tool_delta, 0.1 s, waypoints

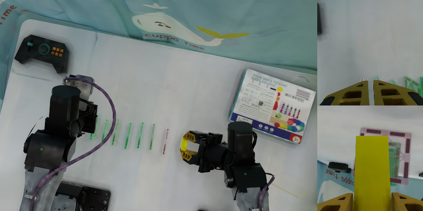R 82 989 -21, -72 65 26, -21 16 -96, 28. L -184 915 83, 9 88 46, 98 0 -19, 0. Camera 1087, 1 100 9, 100 -1 0

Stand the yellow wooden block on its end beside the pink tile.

R503506513494497506489 L500500501500500500500
